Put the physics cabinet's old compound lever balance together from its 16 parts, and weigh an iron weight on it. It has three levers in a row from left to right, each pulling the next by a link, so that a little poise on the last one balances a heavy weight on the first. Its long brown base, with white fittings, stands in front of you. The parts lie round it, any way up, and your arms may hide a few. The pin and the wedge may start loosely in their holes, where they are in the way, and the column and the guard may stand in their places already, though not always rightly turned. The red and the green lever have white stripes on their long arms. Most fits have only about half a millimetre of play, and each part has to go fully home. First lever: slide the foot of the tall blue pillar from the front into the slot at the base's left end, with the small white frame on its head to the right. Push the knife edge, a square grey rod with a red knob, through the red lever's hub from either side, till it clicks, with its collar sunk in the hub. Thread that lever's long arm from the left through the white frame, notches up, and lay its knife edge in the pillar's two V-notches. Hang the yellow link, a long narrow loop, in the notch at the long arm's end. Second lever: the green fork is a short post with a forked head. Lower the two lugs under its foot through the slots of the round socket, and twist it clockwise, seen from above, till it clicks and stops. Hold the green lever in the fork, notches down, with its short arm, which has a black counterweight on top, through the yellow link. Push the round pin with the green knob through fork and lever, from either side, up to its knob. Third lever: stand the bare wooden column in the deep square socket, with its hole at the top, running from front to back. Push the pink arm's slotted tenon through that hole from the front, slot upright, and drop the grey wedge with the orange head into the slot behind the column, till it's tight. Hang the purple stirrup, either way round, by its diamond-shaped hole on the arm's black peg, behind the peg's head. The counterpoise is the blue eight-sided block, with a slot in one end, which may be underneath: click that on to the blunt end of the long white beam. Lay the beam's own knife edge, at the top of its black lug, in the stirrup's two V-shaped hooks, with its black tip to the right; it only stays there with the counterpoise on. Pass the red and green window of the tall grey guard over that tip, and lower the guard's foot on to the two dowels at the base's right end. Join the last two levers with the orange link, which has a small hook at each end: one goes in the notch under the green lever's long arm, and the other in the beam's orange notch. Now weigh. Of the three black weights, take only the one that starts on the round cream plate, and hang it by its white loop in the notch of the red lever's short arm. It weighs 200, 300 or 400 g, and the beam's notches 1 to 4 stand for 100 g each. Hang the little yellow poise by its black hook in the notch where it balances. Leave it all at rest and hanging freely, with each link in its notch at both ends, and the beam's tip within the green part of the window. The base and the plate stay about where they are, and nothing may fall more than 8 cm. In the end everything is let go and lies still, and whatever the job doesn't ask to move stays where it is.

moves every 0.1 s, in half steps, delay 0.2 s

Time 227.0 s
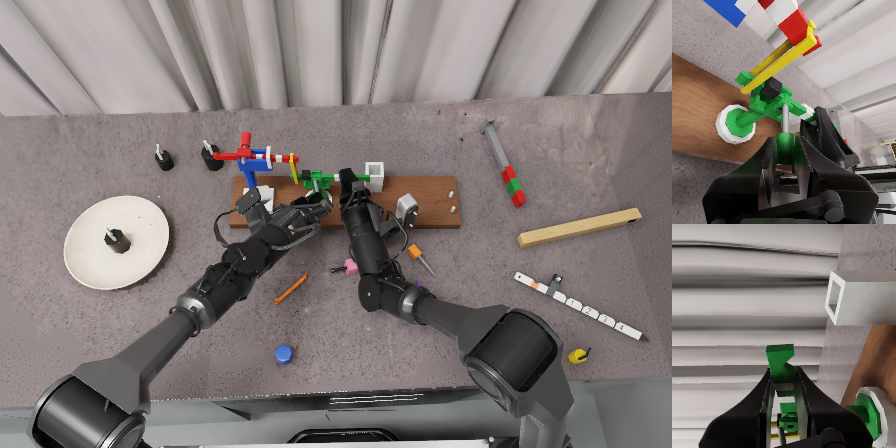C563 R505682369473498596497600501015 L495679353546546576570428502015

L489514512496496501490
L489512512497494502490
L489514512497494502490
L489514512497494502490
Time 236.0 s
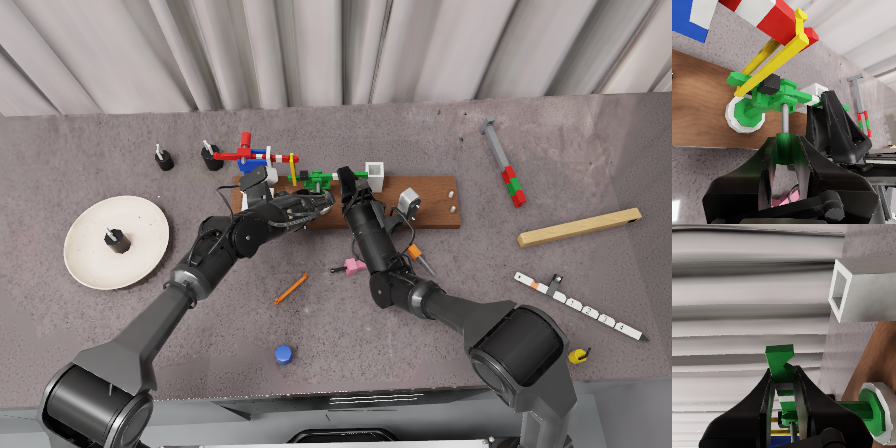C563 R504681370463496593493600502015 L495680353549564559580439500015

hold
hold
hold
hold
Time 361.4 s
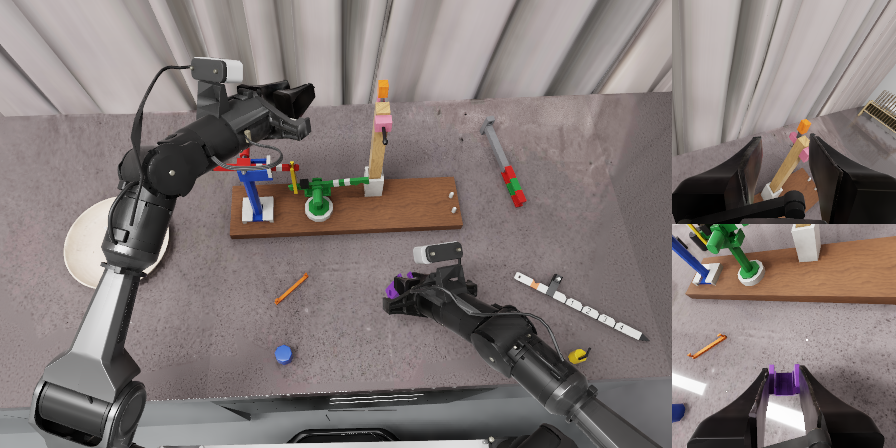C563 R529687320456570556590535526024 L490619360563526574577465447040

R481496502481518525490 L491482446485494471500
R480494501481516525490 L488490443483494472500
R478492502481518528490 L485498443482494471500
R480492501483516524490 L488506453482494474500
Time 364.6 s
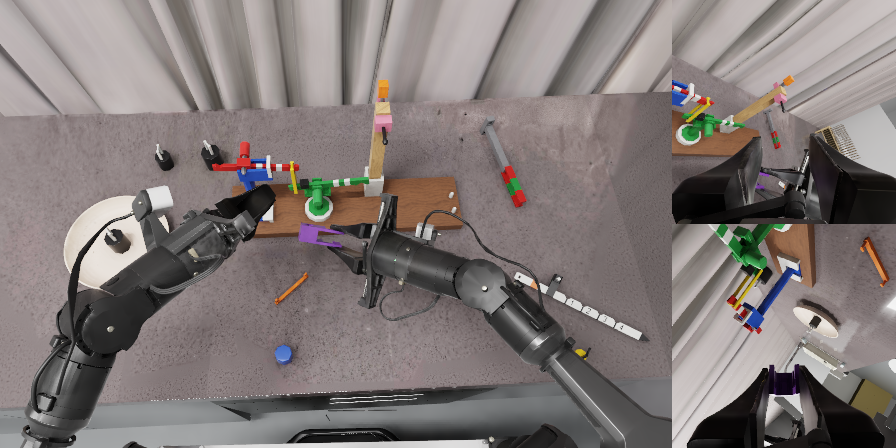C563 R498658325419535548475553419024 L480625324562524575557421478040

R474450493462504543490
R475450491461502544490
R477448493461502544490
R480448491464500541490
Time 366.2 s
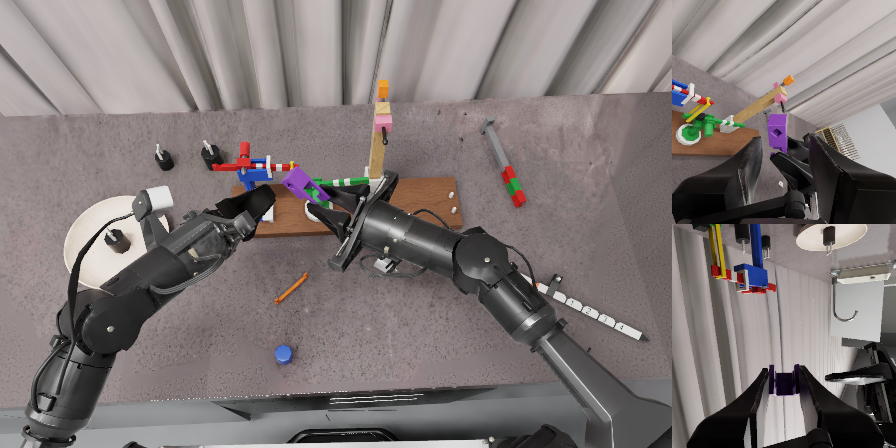C563 R491640330415514551448493415024 L480625323562524575557421478040

R490482475495488509490
R490484475495488509490
R489484473496488508490
R491486476496490508490
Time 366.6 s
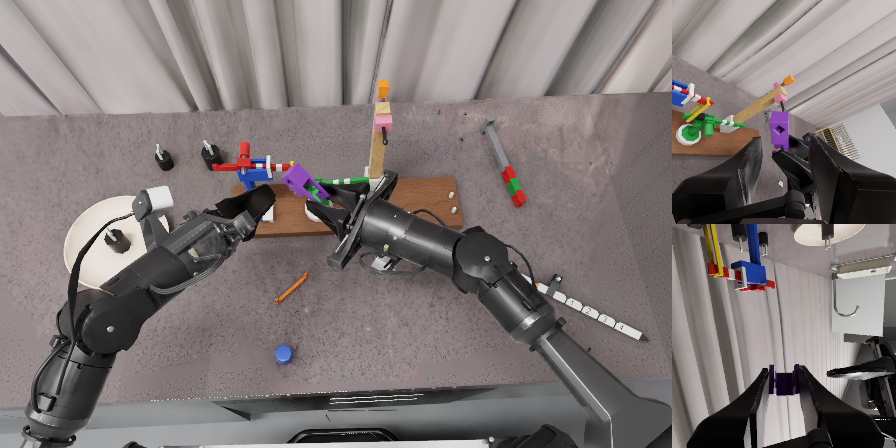C563 R491639330415513551448490415024 L480625323562524575557421478040

R492486481498492507490
R496490485498494504490
R498492491
R501494494
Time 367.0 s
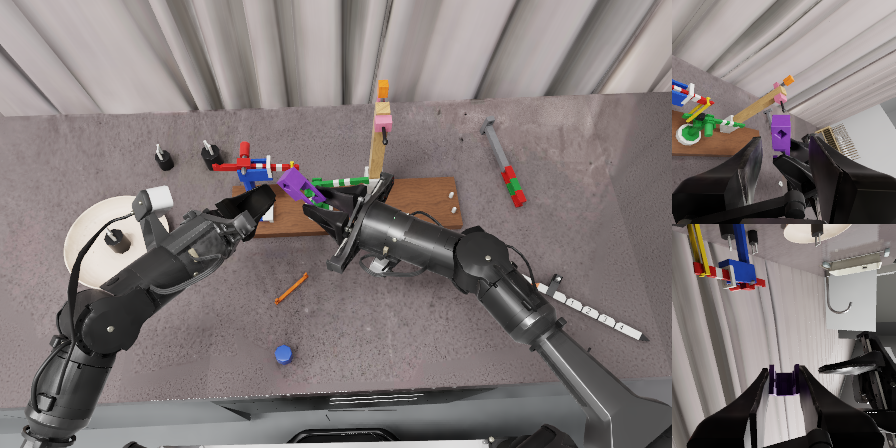C563 R490638328413511547451487414024 L480625323562524575557421478040

R502496499
hold
hold
hold
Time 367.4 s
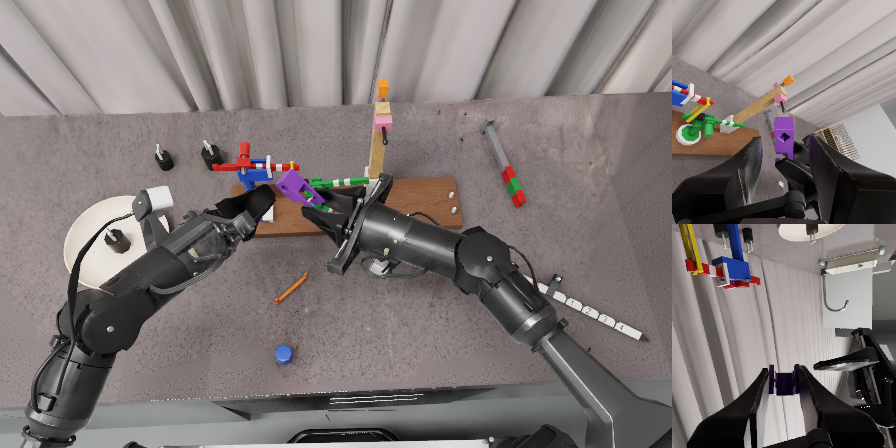C563 R490637327412511546453487413024 L480625323562524575557421478040

L509502511
L517506522
L525508529
L524508530
L518504526
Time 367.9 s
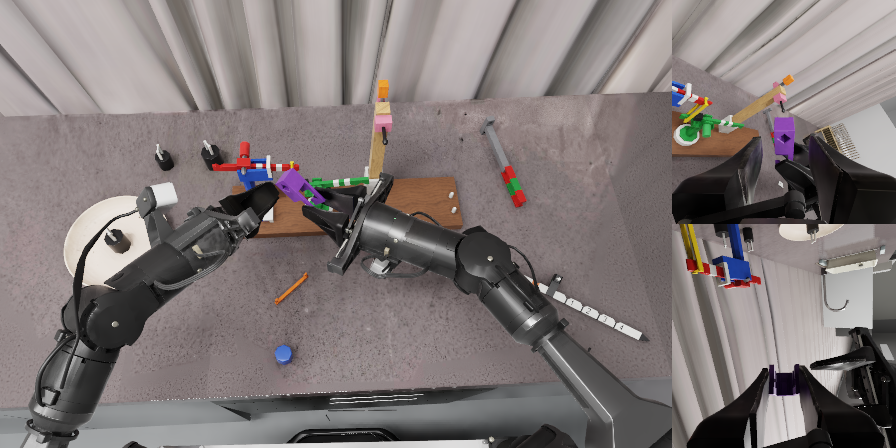C563 R490637327412511546453486413024 L481626325563524574557421478040

L511500517500498500500
L509498511
L509498511
L510498513
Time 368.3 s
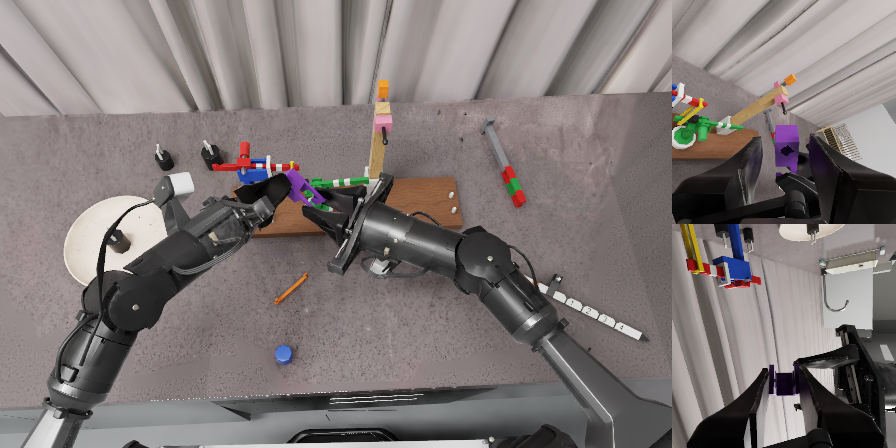C563 R490637327412511546453487413024 L484627329562525574557421479040

L510498515
L510498515
L506496508
L502494503
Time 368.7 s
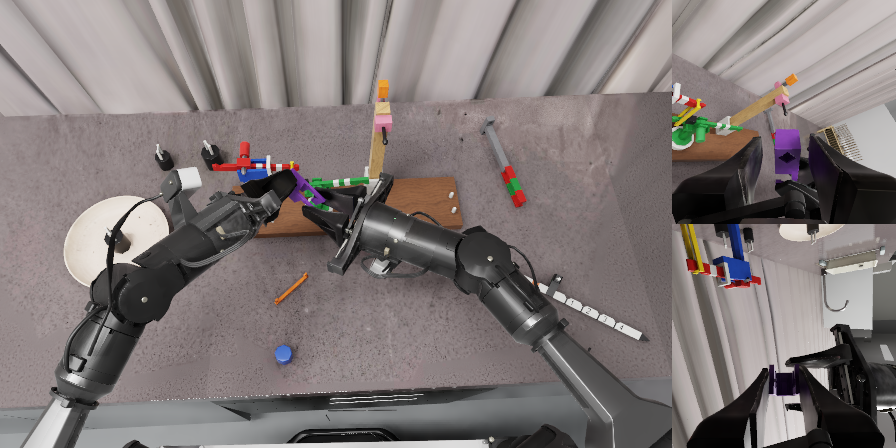C563 R490637327412511546453487413024 L486628331562526574557421480040

L500492500
L500492500
L500492500
L499492498
L499492498
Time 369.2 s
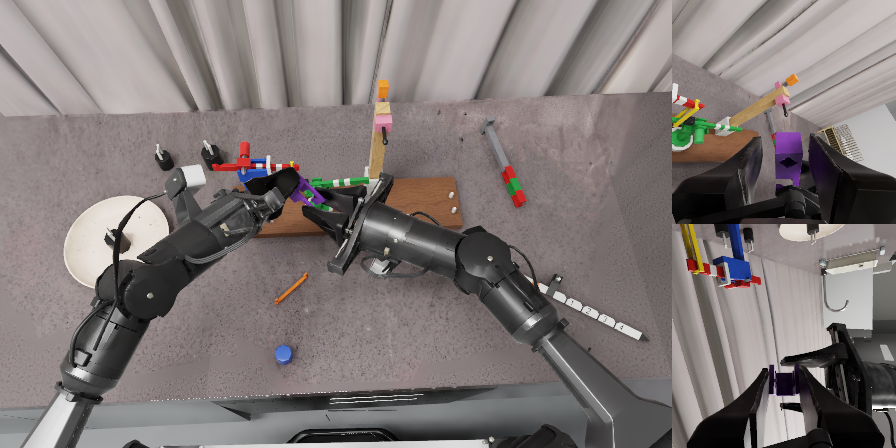C563 R490637327412511546453487413024 L487629332562526574557421480040

L499494498
L499496498
L499496498
hold
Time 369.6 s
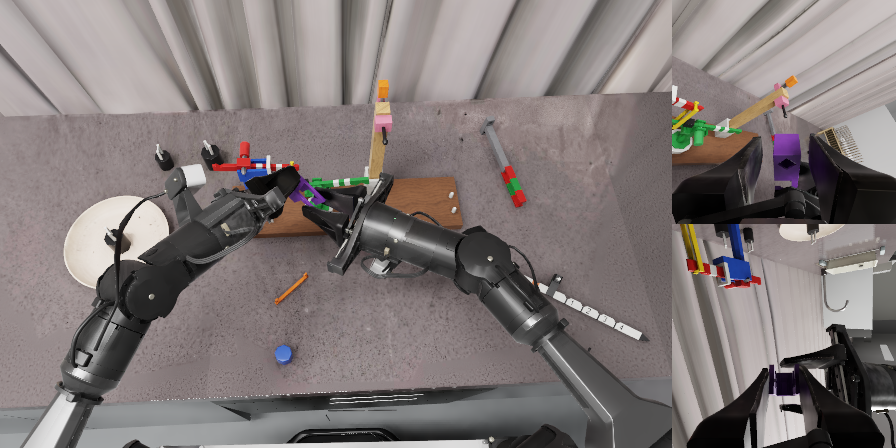C563 R490637327412511546453487413024 L487628332562525574558421479040

hold
L499498498502500499460
L499498498502500499460
L499498498500500500475
L499500498500500500479
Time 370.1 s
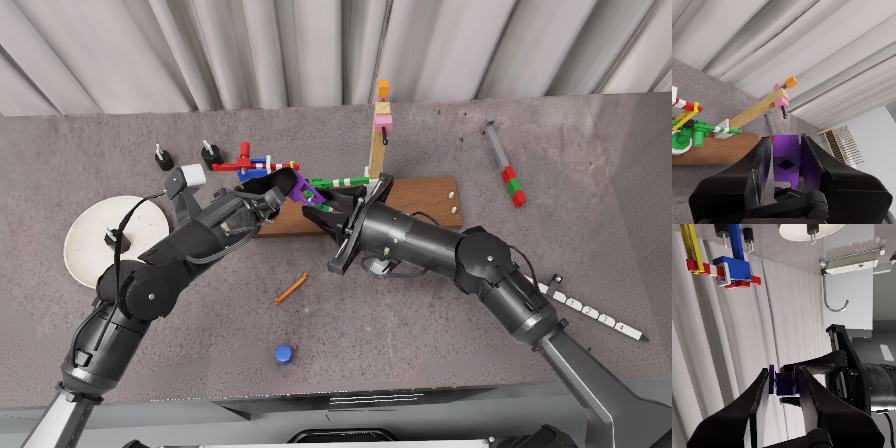C563 R490637327412511546453487413024 L487628332562525574557421479023

L499500498499500498479
L499500498500500500479
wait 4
R500500500500502500514
R500500500500502500514
R500500500500502500512
L501504502
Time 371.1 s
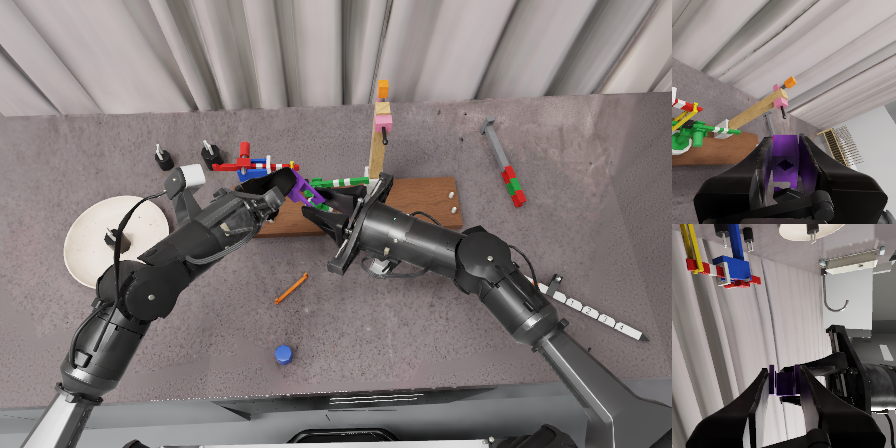C563 R490637327412511546453487413030 L487628332562525575557421479022

L501506504
L502506503
L501504502
L500504503
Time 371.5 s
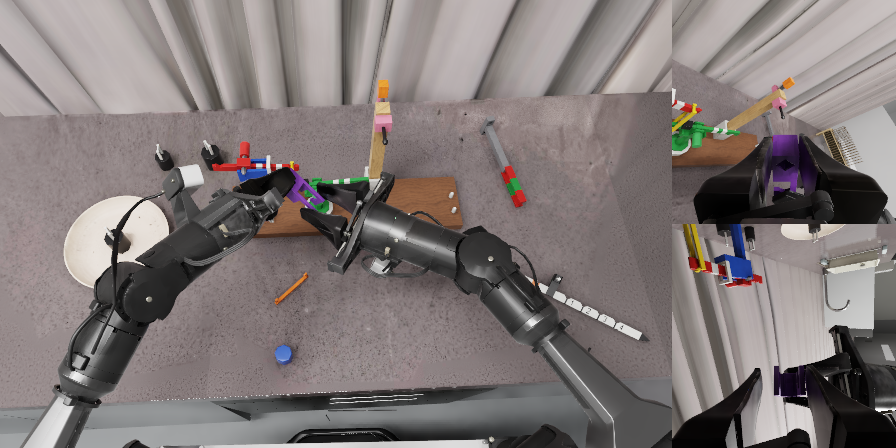C563 R490637328412510547452487413036 L487627332562524575557421478022

L501504502
L501504502
L501504502
L501504502
L501504502
L501504502
hold
R517498492
R527498486
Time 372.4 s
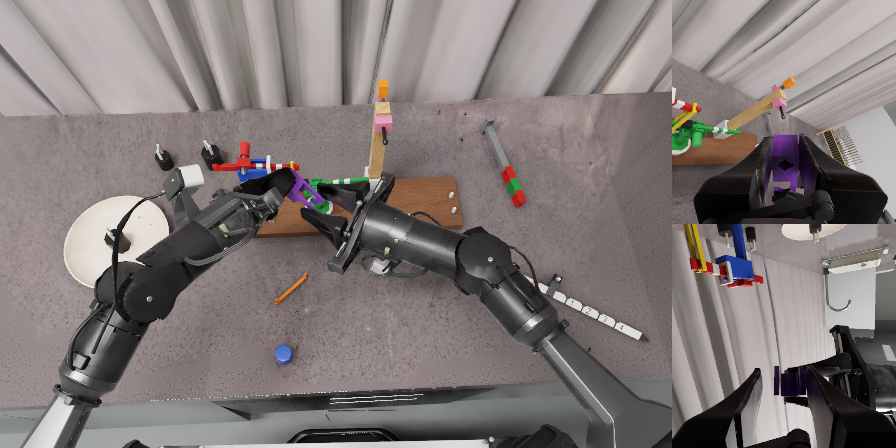C563 R490637328413511547452487414036 L487627332562524575557421479022

R534496481
R523498487
R520500489
R518504491
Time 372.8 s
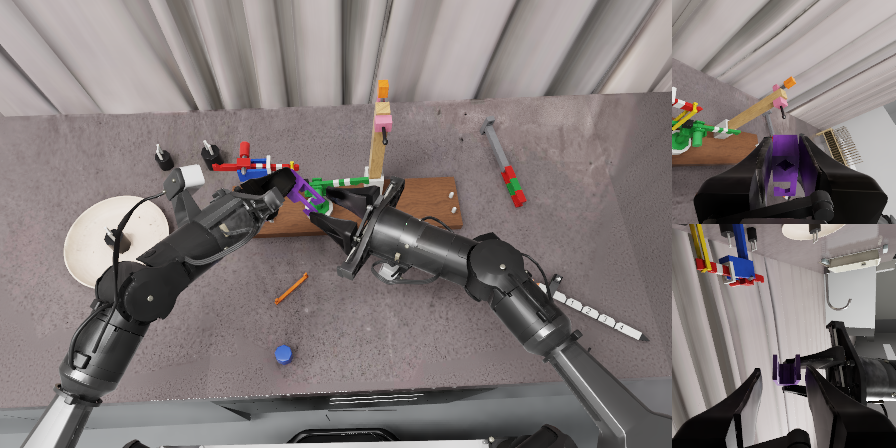C563 R494636325413510548451487414036 L487628332562525575557421479022

R518504491
R517502492
R515502493
R516504495
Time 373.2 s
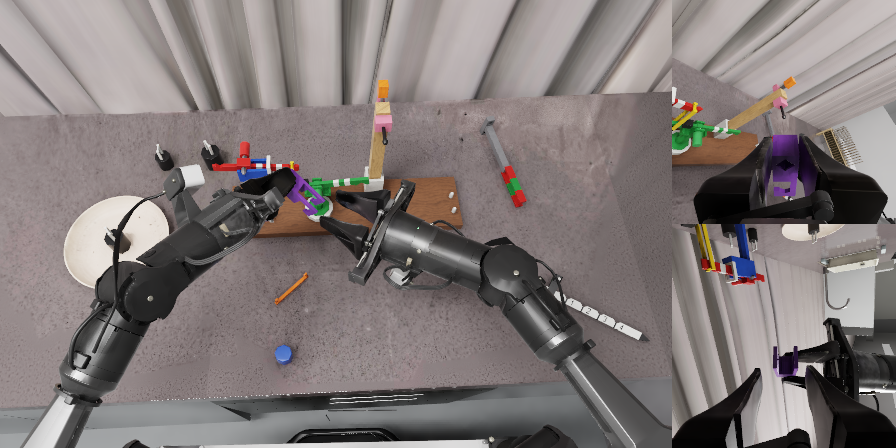C563 R497636324413510548451487414036 L487628332562525575557421479022

R515506496
R509506498
R504506499
R501506502
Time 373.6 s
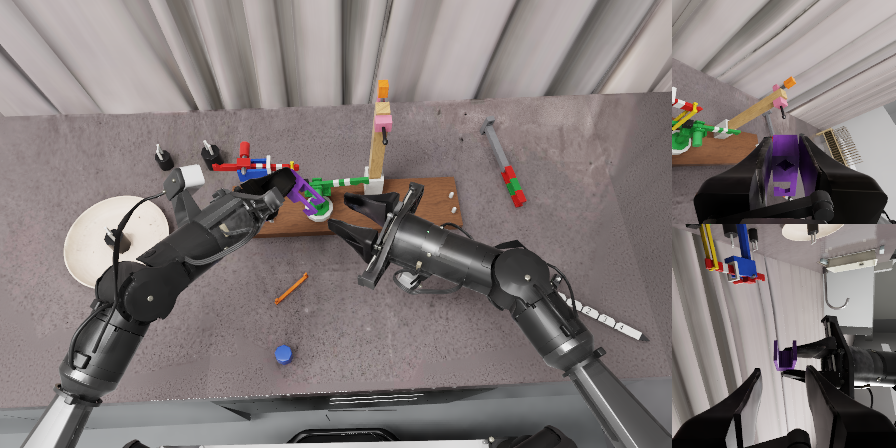C563 R499635322413510548451488413036 L487628332562525575557421479022

R500506503
R500508503
R501508504
R501506504
R498504504
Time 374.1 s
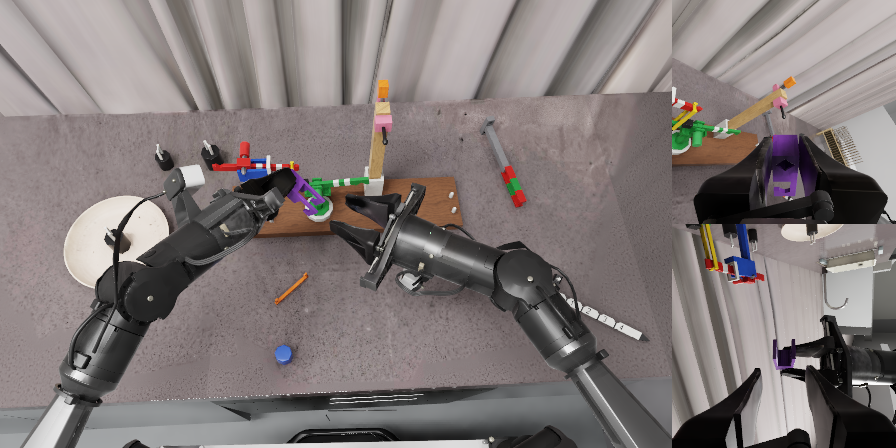C563 R500635322412510547452488413036 L487628332562525574557421479022

R497504502
R497504502
R497504502
hold
hold
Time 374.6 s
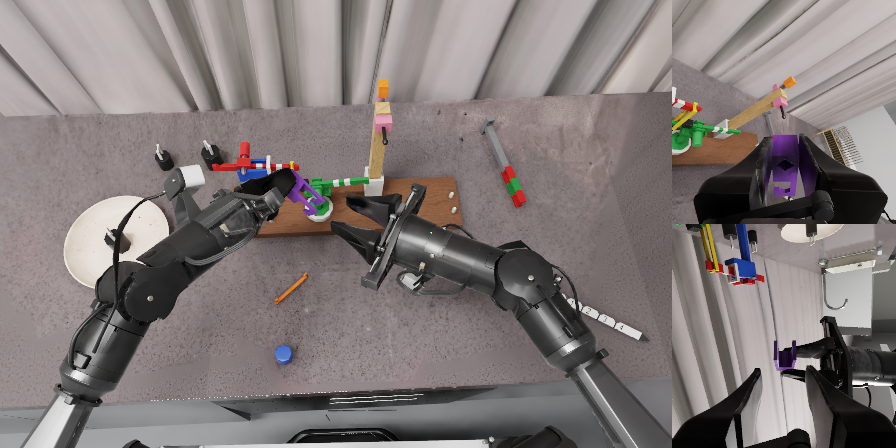C563 R500635322412510547452487413036 L487628332562525574557421479022

hold
hold
hold
R506510511505504493540 L510512503497502505490
R513520523510508487540 L519526505494504512490
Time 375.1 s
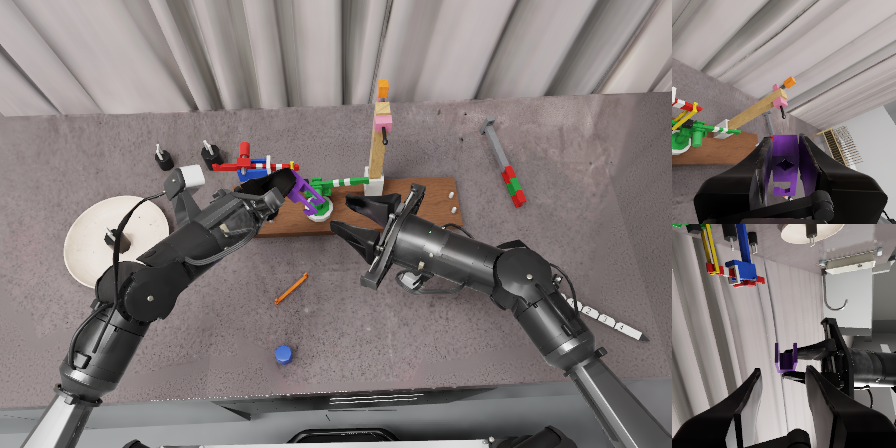C563 R500636322412511547452487413036 L487628332562525574557421479022

R524538540516514475540 L532546508489506524490
R535552554520520467520 L539558507486508534490
R548560564525524460508 L540566509487508541490
R553560567526524459500 L534568511489506544490
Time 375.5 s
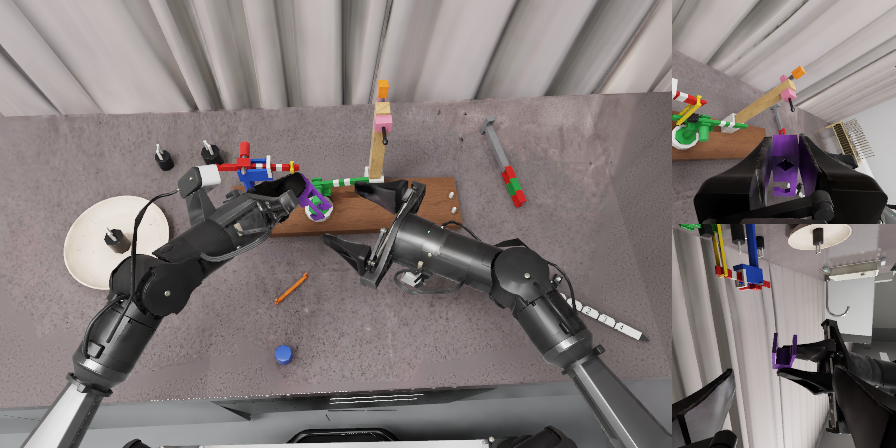C563 R501639325414514549450494414086 L491634333561533572563425480022

R558556566528524455500 L528564516493500546490
R559552565528524455500 L521558519496496547490
R563548563530522454500 L514548524500492546490
R567544562531522452500 L507540528504488547490
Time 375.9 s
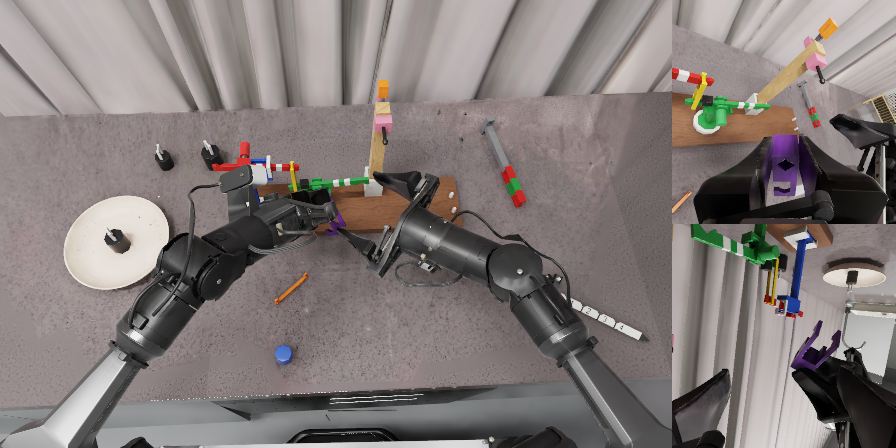C563 R508649334423524559443516420090 L498647335553553566579441483022

R570538559531522452500 L504526530512484547490
R573534560533520451500 L499514534518480545490
R574528558534520450500 L499496537525478541490
R576524557534518450500 L495484539529476540490
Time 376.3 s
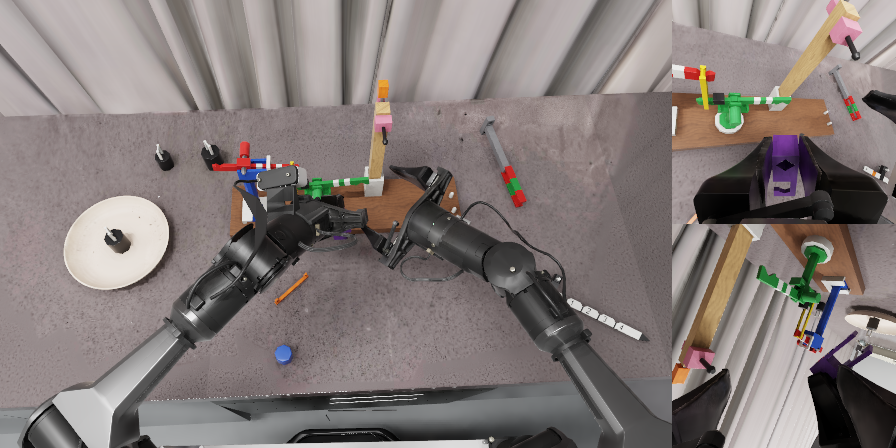C563 R516657341434532568443538427090 L503658339536565567592464486022

R576518554535518447500 L497466535537474537490
R578512553535518447500 L495452532542474533490
R578506550536516446500 L494438528544474526490
R578502550538514445500 L491428525546474522490
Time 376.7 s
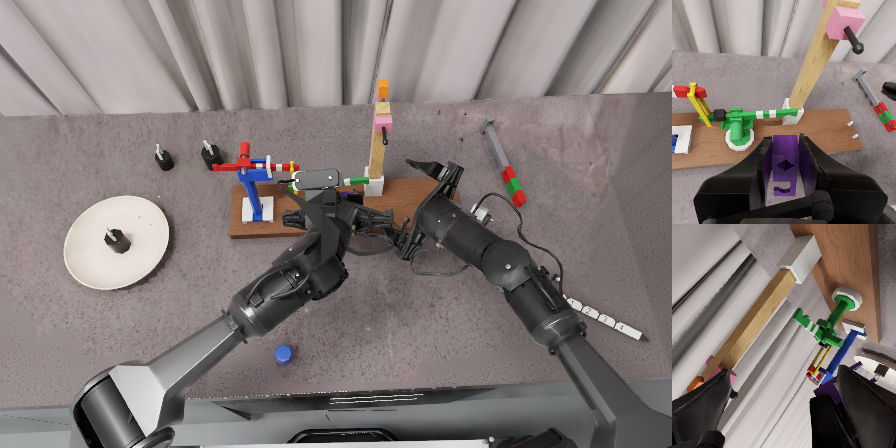C563 R524663349446537576451559436090 L509661344517562577598484491022

R577496549538514445500 L489422519546476517490
R576492547539514443500 L487416513547476514490
R572486542539510443500 L486414511544478511490
R567482539539506443500 L486410511543478509490
